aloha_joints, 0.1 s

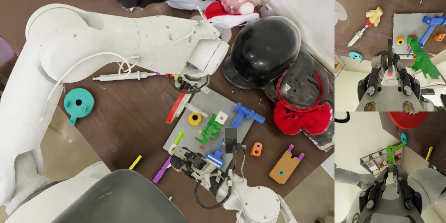R joints 11 -35 -23 -123 82 9 25, 271 32 274, -10 92 -37, -19 -39 -90, 13. L joints -41 -79 59 -84 -86 35 -45, 436 136 193, -8 -2 -100, 22 -98 0, 13. Camera 203 -3 1264, 13 12 -98, 69 -72 0
[-0.722, -1.384, 1.026, -1.460, -1.504, 0.616, -0.783, 0.11, 0.199, -0.609, -0.402, -2.145, 1.433, 0.164, 0.435, 0.10]

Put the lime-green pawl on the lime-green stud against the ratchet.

[-0.722, -1.384, 1.026, -1.460, -1.504, 0.616, -0.783, 0.00, 0.065, -0.561, -0.450, -2.099, 1.390, -0.040, 0.430, 0.00]
